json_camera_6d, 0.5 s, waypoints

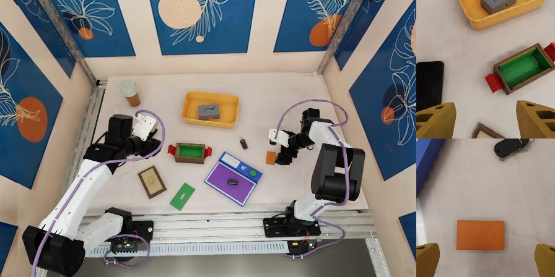R 280 48 1000, -46 31 83, 23 -87 45, 77. L -200 6 883, 38 -16 91, 86 44 -28, 51. Camera 961, -2 -51 -86
{"right": {"position": [0.280, 0.048, 1.000], "rotation": [-0.857, -0.395, -0.332, 0.226, -0.865, 0.447], "gripper": 0.077}, "left": {"position": [-0.200, 0.006, 0.883], "rotation": [0.355, -0.886, -0.300, 0.856, 0.437, -0.276], "gripper": 0.051}}

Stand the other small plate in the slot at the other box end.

{"right": {"position": [0.284, 0.068, 1.026], "rotation": [-0.859, -0.394, -0.327, 0.222, -0.862, 0.456], "gripper": 0.078}, "left": {"position": [-0.200, 0.006, 0.883], "rotation": [0.354, -0.886, -0.300, 0.857, 0.436, -0.276], "gripper": 0.051}}
